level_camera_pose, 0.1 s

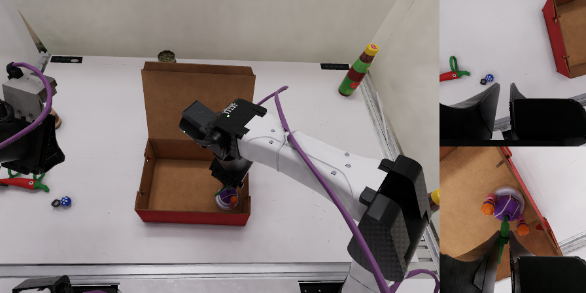R 48 595 256, 19 95 24, 84 -3 -55, 11. L -292 460 247, 20 77 61, 95 1 -31, 17. Camera 702, 3 86 51, 100 -4 0
R512649314519595524584497445011 L427615312520577561595501469017

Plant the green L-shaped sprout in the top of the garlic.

R513650314520595523584495446000 L427615312520577561595501469016
